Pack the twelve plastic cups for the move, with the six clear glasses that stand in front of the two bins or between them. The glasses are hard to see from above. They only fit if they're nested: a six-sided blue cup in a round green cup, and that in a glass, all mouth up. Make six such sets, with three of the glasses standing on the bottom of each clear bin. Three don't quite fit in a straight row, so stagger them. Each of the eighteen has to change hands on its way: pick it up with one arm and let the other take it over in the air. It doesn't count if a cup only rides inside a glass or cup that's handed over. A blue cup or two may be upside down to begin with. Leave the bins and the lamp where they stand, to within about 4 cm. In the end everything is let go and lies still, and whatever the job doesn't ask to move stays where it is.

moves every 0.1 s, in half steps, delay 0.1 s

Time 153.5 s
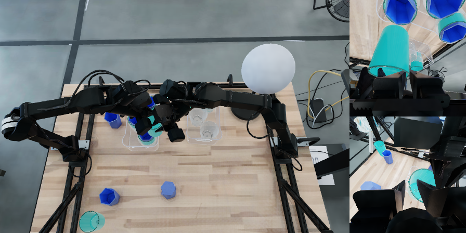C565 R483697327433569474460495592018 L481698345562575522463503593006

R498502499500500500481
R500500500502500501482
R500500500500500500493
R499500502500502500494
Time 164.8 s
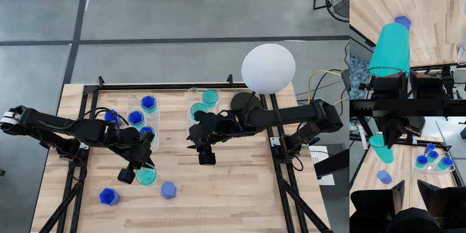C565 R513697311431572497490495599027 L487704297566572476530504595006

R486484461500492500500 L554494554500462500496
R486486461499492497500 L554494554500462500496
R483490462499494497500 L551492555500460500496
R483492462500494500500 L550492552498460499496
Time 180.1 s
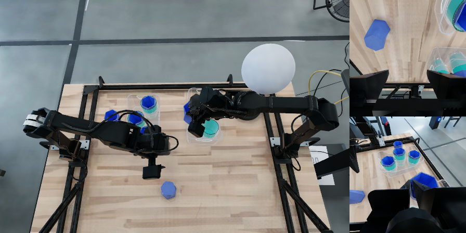C565 R516701348434570528536496593004 L492711303547588501501498600076

R538498561500534500496 L504532451501514510500
R538496561499536502496 L504532451502514513500
R538496561499536502496 L504530451502514513500
R538498561500536500496 L503532453500514512500
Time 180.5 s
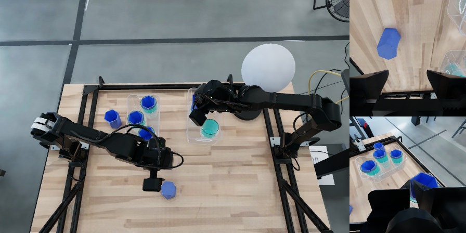C565 R524701361443570544558496581004 L493717293539592498511498599076

R537498558500534500496 L504534455501514510500
R522498537500522500496 L504522474501508505500
R519500530500518500496 L504520479501506505500
R521502534500520500496 L503524476500506507500
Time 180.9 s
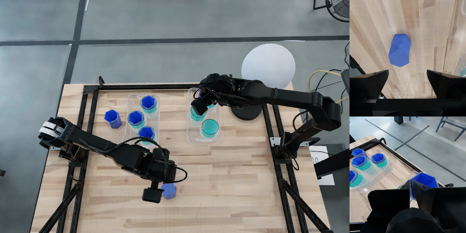C565 R529700369452570553571496570004 L494722287535594495517498598076

R524502538500522500496 L504524474500508507500
R514500523500514500496 L502516485
R511504516500510500496 L501514491
R510506515500510500496 L501516494
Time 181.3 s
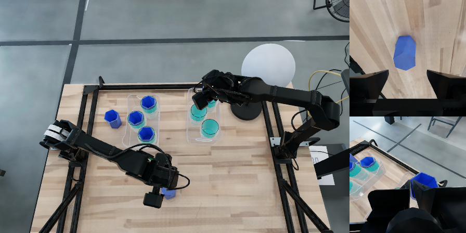C565 R532701374458570558579496562004 L494726283532595494521499598076

R511508516500510500496 L501518494501502503500
R508506514499508502496 L501512494
R507506511500506500496 L502510497
R505504508500506500496 L502508497
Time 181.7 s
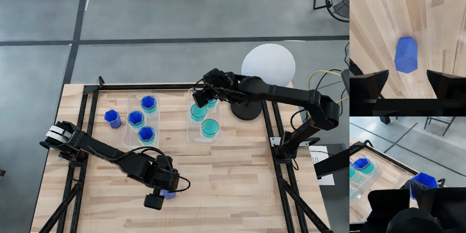C565 R534702377462570561582496557004 L494728282531595495522499598076

R505506508 L502510497500502500500
R504504509500506500496 L500510496
R506504509 L499508497
R503502507 L500506500
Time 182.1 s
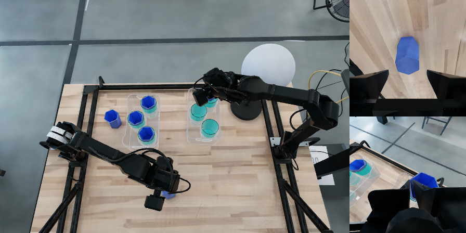C565 R535703379464570562584496554004 L495730281531595494523499597076

R502502501
hold
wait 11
R501516503500506500496 L501512498501500503500
R500536504500510500496 L504522498
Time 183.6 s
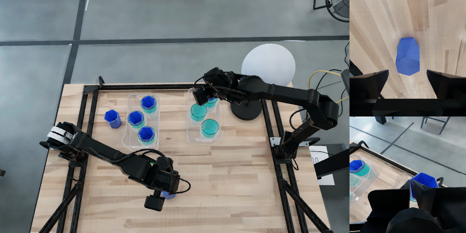C565 R536704379464570562585496553004 L495731281530595494523499597076

R500558504500506500497 L505532499
R499568502 L507536500
R498572499 L505536499
R499572502 L505532499
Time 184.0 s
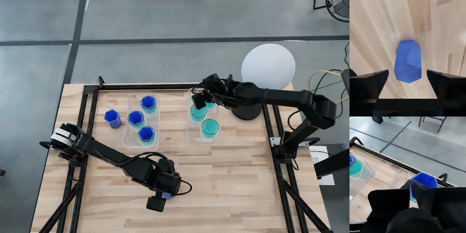C565 R536717380466570564586496550004 L496738281529595494523499597076

R499554502 L504522500500500500492
R500534500 L503514499500500500492
R500514500500500500518 L501506498500500500460
R502504501500500500518 L501502498500500500460
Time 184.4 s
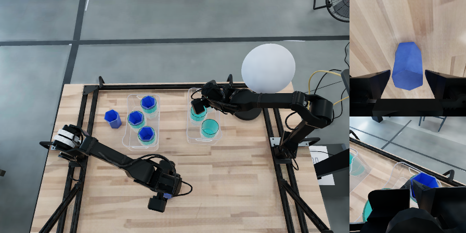C565 R536724380466569564586496550007 L496741281529595494523499597057

R501500503500500500514 L502500501500500500460
L500498500500500500460
L500500500500500500460
L501500498498500499460
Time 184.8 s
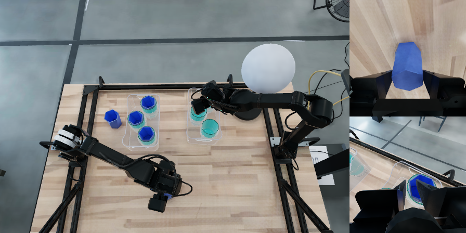C565 R536724380466569564586496550021 L496741281530595494523499597055

hold
R504476493 L500480500
R507456485 L499460502
R499442474497494512500 L499428506502500497490
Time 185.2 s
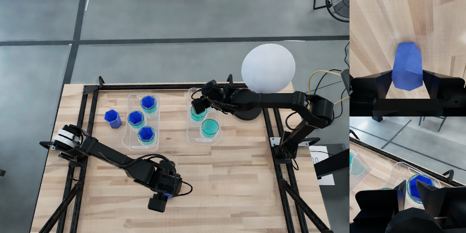C565 R536720379466570563586496551021 L496738281529595494523499597055

R491442469493488524500 L497406512505500491490
R484454472492486525505 L496410521509500485490
R484468476493486524505 L495424532514498481490
R487478483493490519500 L493440531514498481490
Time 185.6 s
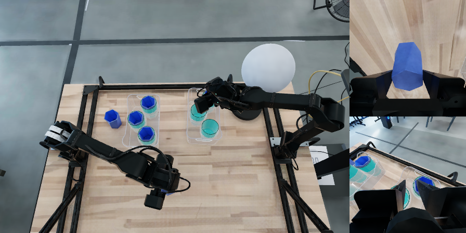C565 R533711373451566557581511557025 L496721284537593500522491597055

R485478482493488524500 L492444540517498475490
R480474479492484528500 L491444546519498469490
R486482484494488517500 L494462529512498480490
R486482484494490517500 L493468531511498481490
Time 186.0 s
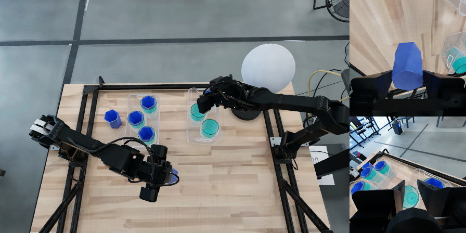C565 R530706369436560548572527563025 L495711292553584511519476595055

R484478481492486525500 L491462541517498475490
R480474476490482531500 L490458550521498469490
R479472473490482531500 L489460552523498467490
R478472475491484530500 L488464551523498467490
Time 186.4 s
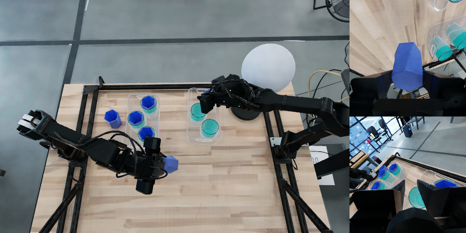C565 R526702365421549538560543568025 L493704300567572520513462591055

R480474476491484530500 L489464552523496467490
R480472476490482531500 L489466549520498468490
R480472476490482531500 L489470549520498468490
R480472476490482531500 L487472548521498469490
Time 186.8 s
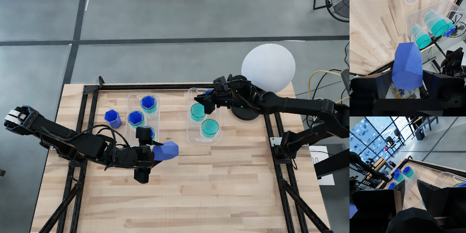C565 R521696360409533525540559570025 L491697310581551530502447585055

R480474476491484530500 L487472548523498467490
R478474475491482530500 L486472550523498467490
R478474475491482530500 L486474550523498467490
R479474478488482530500 L486474550521498469490
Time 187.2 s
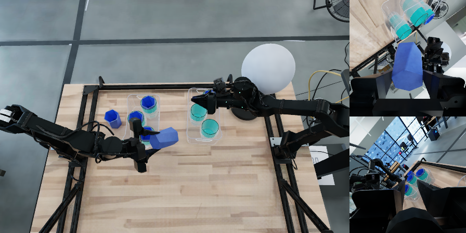C565 R517690355402513512518570569025 L489692320589526536488435575055

R479474478488484530500 L485474547521498469490
R479470478490484531500 L486474546521498469490
R476470474491482530500 L485474547523498467490
R475472475492484528500 L485474544521500469490
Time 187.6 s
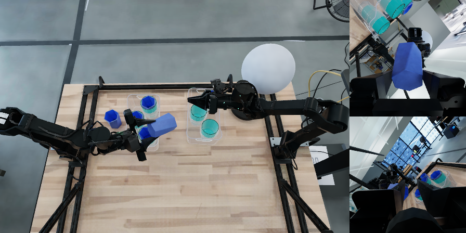C565 R512684350400492501495576565025 L487687330592500540472429565055

R477474479492486525500 L487478537518500474490
R483478485493490519500 L490484529514500481490
R484482488496492514500 L494488522511500486490
R484486492497494510500 L494490517508500486490
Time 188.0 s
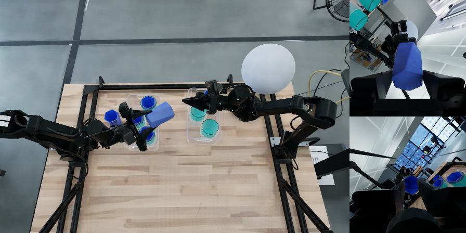C565 R508680347403478494479577560025 L485683337591482539461428557055

R485488493498496508500 L494492513507500488490
R489492495499496506500 L495494511505500491490
R490492497 L497494510504500493490
R493492496498498503500 L498494508504500493490
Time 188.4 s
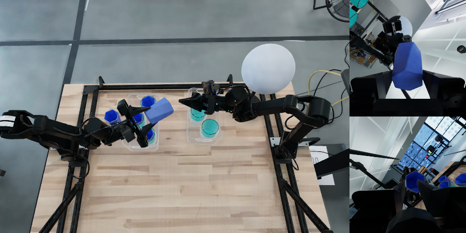C565 R505678346404474492474577559025 L484682339589475538457428555055

R493494496498498503500 L496494507506498494490
R491498495498498503500 L496496507505498496490
R492492498500498504500 L498494508503500495490
R494494499 L499498506
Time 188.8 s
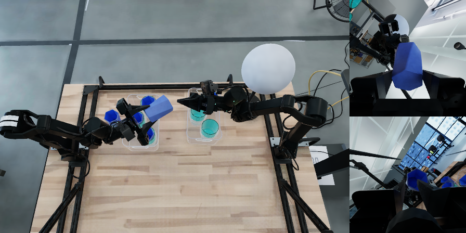C565 R504677345405471491472576558025 L484681340588471538454428552055

hold
hold
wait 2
R485500498501500503500
R471500494501498505500
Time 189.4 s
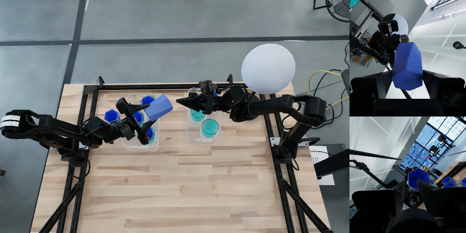C565 R502677345405471490471576558025 L484681341588471538454428552055

R462494493
R461488495
R470488496500500500492
R480494497500500500492
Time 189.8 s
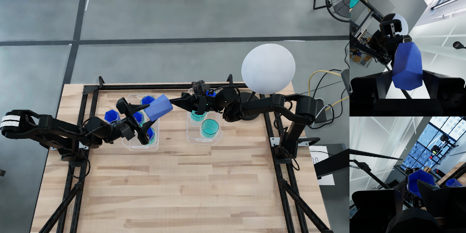C565 R495675343406469489469576557023 L484681341588471538454428552055

R491498499502500501477
R497498498500500500481
R500500500500502500493
L499496497
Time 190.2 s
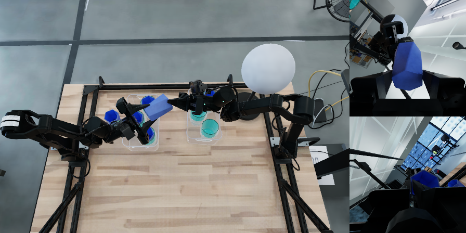C565 R494674343406468489468575558003 L483681341588471538453429552055

hold
hold
L500500500500500500527
L500498500500500500527
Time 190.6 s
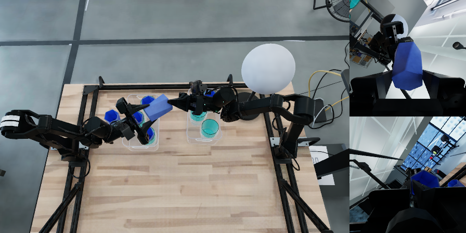C565 R494674343406468489468575558003 L483681341588471538454429552057

L501498498500500500523
L499502502500500500505
hold
hold
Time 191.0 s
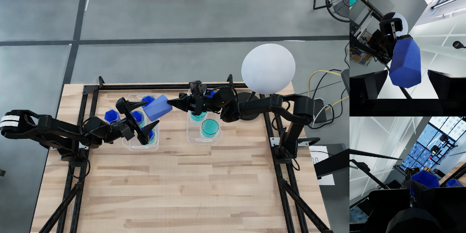C565 R494675343405469490469576558003 L483680341588470537453429552080

hold
L486504496
L471508490
R515508502 L456514485496498502500
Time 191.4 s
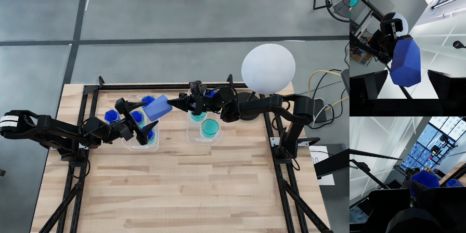C565 R494675343405469490469576558003 L481681339588470537454429553080

R528520503 L445518487493498503500
R542530507507498492497 L442526502483496508483
R549534509513498482497 L446532516474496512483
R540532511519500472497 L449534523469496516473
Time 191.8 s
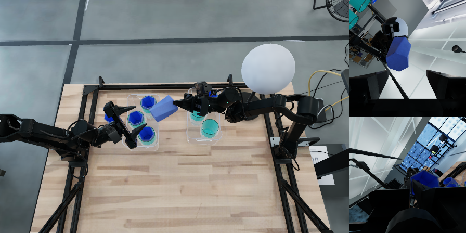C565 R502680345404474488472574561003 L470686339588479542456432559064

R530528509524500468497 L449536525468494518482
R524526510524500468497 L451534526467492515472
R523522509524498468497 L452532525467494515481
R522518511524500468497 L453530527467494515489
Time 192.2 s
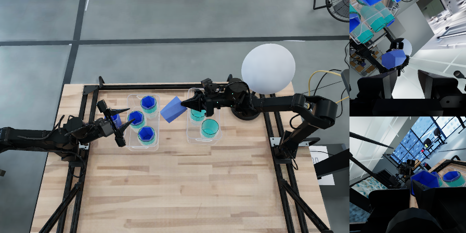C565 R508685347401498485488568572003 L459693345587500550460442571030

R520518510526500469497 L453532527467494515500
R519520511524500468497 L454534526467494515500
R517518510524498468497 L454534526469494516500
R519518511525498466497 L454534526469494516500
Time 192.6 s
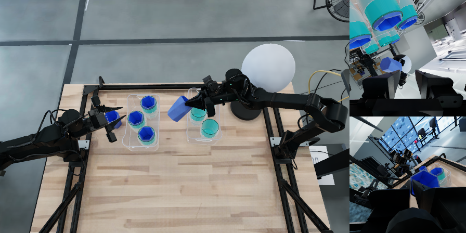C565 R512689349404522485500556583003 L450701351583522551462455581029

R520518510525500466497 L454534526469496516500
R519516511524500468497 L454532526467496515500
R519518511524500468497 L452534525469494516500
R519518511526500469497 L454536526468494518500
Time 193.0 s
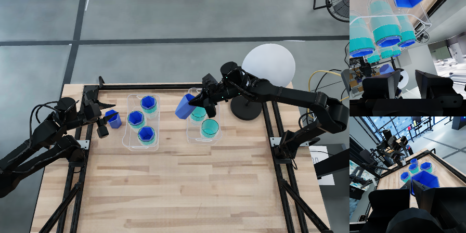C565 R516692351411545491510539591003 L440707355578540548462470587029

R519520511524500468497 L454536526466494517500
R519518511524500468497 L453538527467494515500
R520520510524500468497 L454538526467494515500
R512514507514500481497 L473524517480496509500
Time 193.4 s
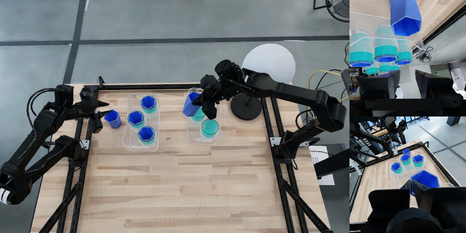C565 R521696354424565500517519597003 L430715360569560540459486590029

R510512506512500484497 L480520514484498507500
R512514507513500482497 L476526516481496507500
R511514509514500481497 L473526517480496509500
R508508507510500487497 L485516510489498507500
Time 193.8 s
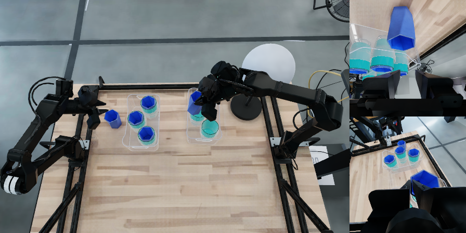C565 R523699355432573506518508598003 L425721363565569533458496591029

R505510503506500490497 L492514509493498503500
R505514503506500490497 L495516509493498503500
R505514503508500491497 L495518509493500503500
R504512505507500492497 L497514505496500502500
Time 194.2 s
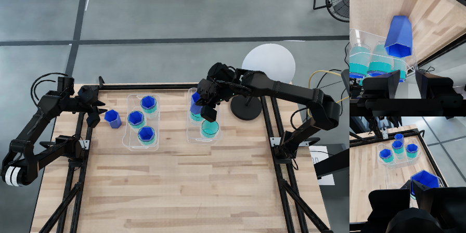C565 R524701356437577510518502598003 L424724364563572530457500590029

R503510502504500493497 L497510505496500502500
R503508502 L498510503
R503506502503500495497 L497508505497498501500
R503510502503500495497 L498510503496498502500
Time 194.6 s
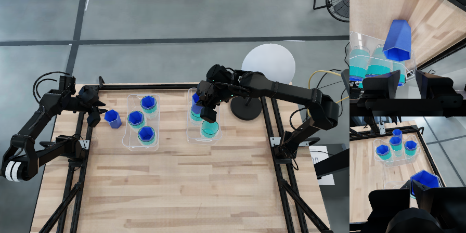C565 R525702356439579511517499599003 L423726365562573528457501590029

R502508501503500495497 L498510503
R502506501 L498506503
hold
hold
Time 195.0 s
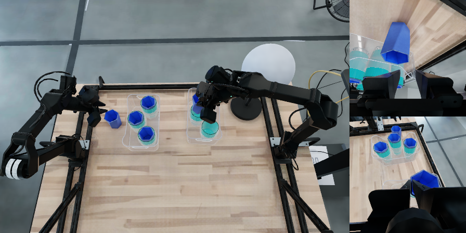C565 R525703357441580513517497598003 L423727366561575528456502590029

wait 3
R501518503500496500497 L503510502
R501534505502494501497 L508520502
R501556503 L510528503
R500568500 L511534505
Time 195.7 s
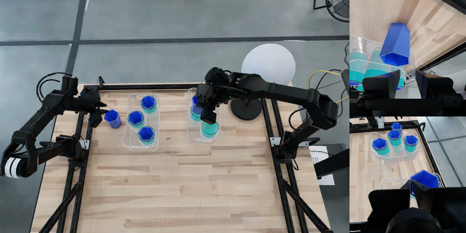C565 R526709358441580512515496599003 L424730366561574528457502590029

R500572500 L510532506
R498572499 L510528503
R499552502 L507520504498500499489
R500534500 L505512503498500499489
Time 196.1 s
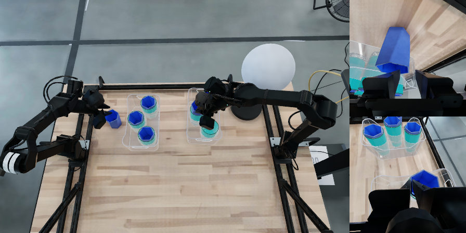C565 R525722357440579512514496599003 L426736367561574527457502590025

R503518499499500497519 L502506501500498500476
R500504500500500500519 L500502500500500500482
R500500500500500500514 L500500500500500500493
hold
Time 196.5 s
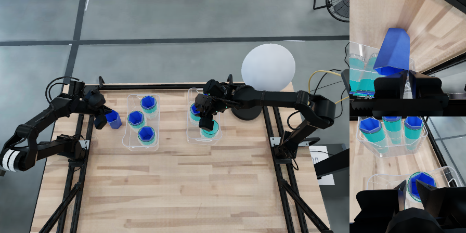C565 R525724357441580512515496599021 L426737367561574527457503590003

hold
hold
hold
R503490499 L500482500
R507480500 L501466498
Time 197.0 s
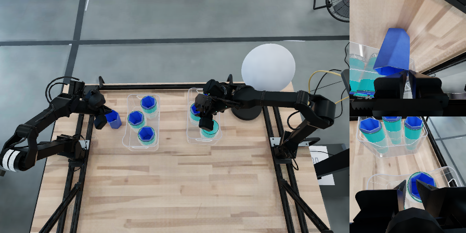C565 R526724357441580512515496599021 L426736367561574527457502590003

R508462498 L502438501
R509454496 L503422499
R495446492501494503505 L510408499
R484446492500490504505 L518408497
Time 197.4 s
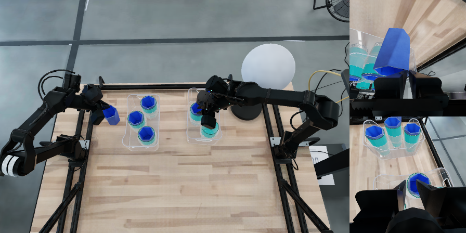C565 R527716357441580511514496599022 L427721367561574527457502590003

R474444493500488504505 L534410497500504500498
R469446490500488504500 L544414497
R469448490500488504500 L554430496498506499498
R472454492500488504500 L560444494
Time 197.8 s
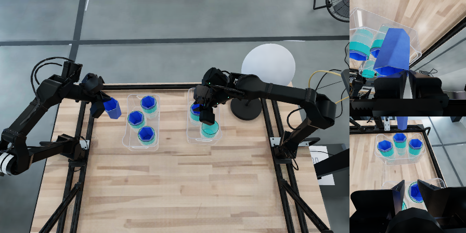C565 R520705355437578506506497600027 L436705367562575525459502591003

R483472497501494503500 L536472499
R494492499 L510492499
hold
hold
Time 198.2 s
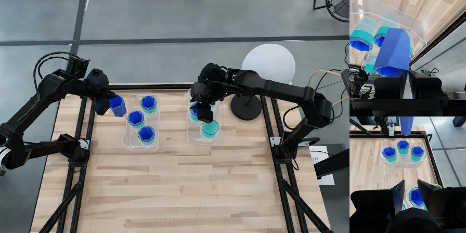C565 R518701355436577504503497600027 L440701366562575525460503592003

hold
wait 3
R489496498500494500500 L519494500500504500498
R477488495501490503500 L539486498
R465480493500488504500 L559482496500506500498
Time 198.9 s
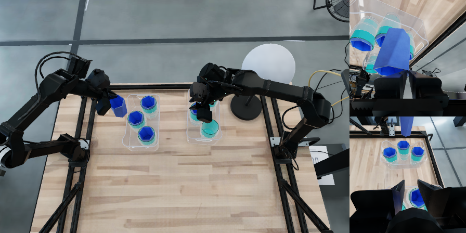C565 R516701355436577502500497600027 L444700366562575523462503593003

R459478491500486504500 L568480497501506498498
R460480492501486505500 L563480496501506498498
R460480492501486505500 L565488497500506500498
R459480491500484507500 L569494498500506500498
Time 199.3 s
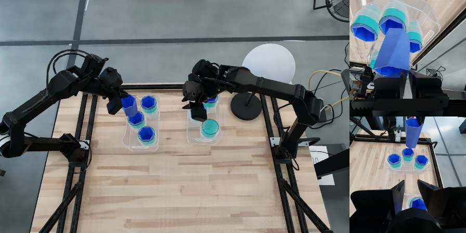C565 R508697353433574496491497600027 L457697365563575521466502594003

R460478492499486506500 L566498496500506500498
R463484492500488504500 L561506495500506500498
R462484493501488505500 L560516497500506500498
R459486491501486505500 L563522496500506500498
